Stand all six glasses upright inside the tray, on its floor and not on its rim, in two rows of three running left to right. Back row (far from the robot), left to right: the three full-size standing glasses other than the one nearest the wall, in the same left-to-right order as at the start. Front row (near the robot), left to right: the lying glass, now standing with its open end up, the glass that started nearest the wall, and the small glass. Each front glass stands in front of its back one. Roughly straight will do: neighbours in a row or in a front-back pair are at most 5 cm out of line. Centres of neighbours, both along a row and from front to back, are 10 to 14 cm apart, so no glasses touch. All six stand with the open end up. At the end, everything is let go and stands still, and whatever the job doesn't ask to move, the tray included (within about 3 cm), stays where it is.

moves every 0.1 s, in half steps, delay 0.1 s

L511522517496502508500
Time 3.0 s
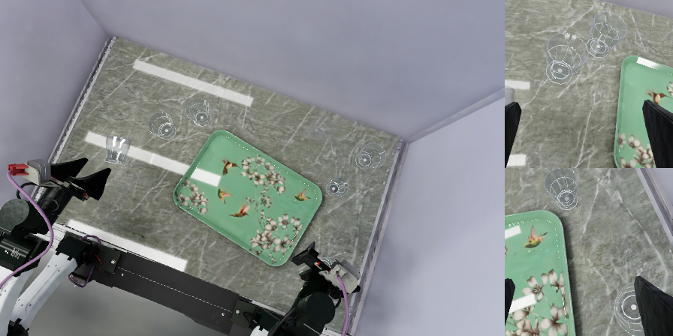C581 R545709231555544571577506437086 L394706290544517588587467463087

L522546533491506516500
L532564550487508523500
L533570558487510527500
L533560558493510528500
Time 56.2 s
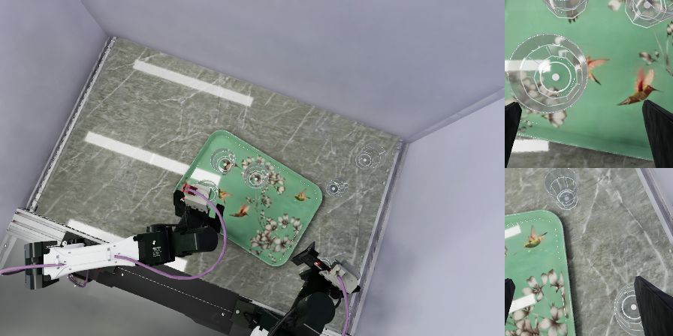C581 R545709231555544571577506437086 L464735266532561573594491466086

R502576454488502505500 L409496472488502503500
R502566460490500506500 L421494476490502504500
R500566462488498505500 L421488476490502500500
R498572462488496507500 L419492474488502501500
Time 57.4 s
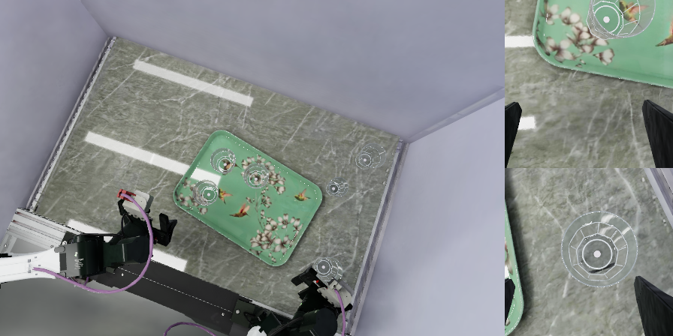C581 R547737211556558560573501431086 L432727257539566564591480465086

R489552477492494508500 L439514481490500509500
R489546481492494508500 L445512481492500510500
R489540483494494506500 L453512486494500510500
R491536486494494506500 L459514486494500510500
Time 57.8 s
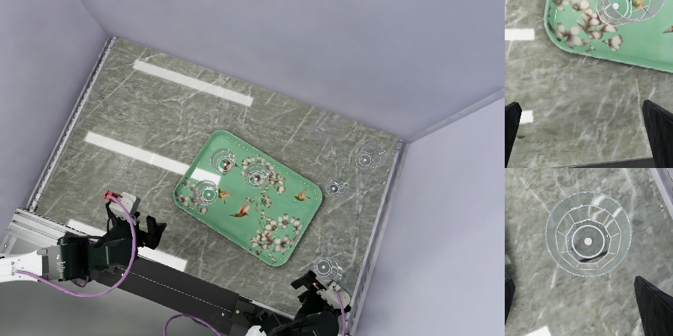C581 R547743208554561558573500432086 L426726254540567562591478465086

R491532488496494506500 L463516488494500510500
R491530490496494506500 L465514488494500510500
R489530489496496508500 L464514490494500510500
R489530489496496508500 L466514490494500508500
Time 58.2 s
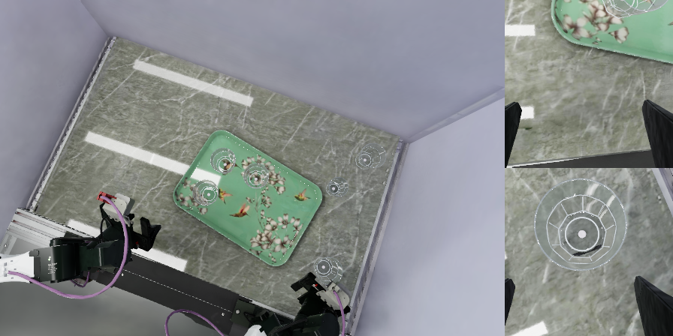C581 R547747206554562557573498432086 L423726253540568561591478464086

R490526492498496506500 L470514491496500508500
R490522494498496506500 L474514493496500508500
R488516497500496506500 L480514495496500508500
R488512501500496506500 L484516495498498510500
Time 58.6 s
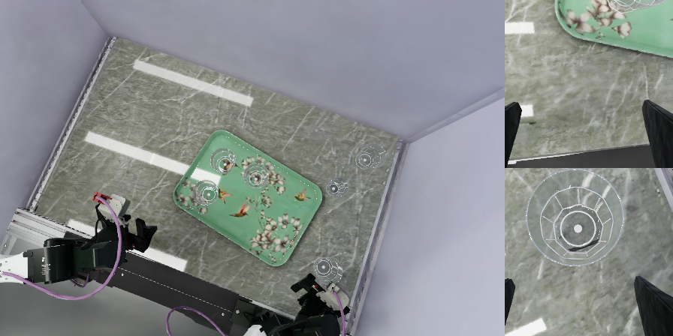C581 R547749205554563556573498432086 L420725253541569560591477464086

R488512501500496506500 L486516495498500510500
R490512500500496506500 L486516495498500510500
R490512500500498506500 L486514499498498508500
R492510500 L488514497498498508500
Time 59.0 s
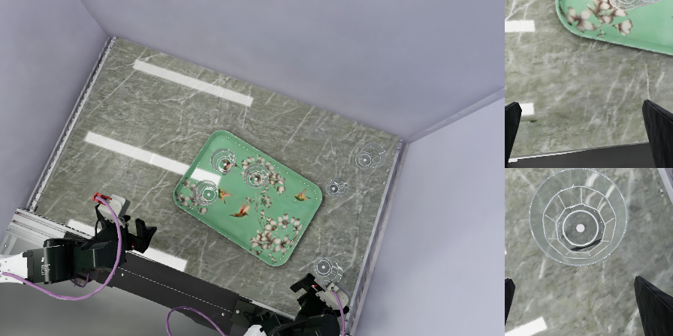C581 R546749205552564557574499433086 L420726252540569560591478464086

R494506500 L490512498498500506500
L494506498
L498504500
hold
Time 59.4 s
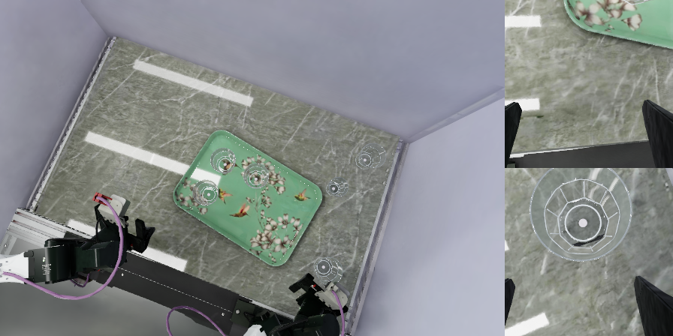C581 R546750204551565557574500433086 L418727252538571559591480465086

hold
hold
R510528506500498500500
R519556513500496500500
R525570517500494498500
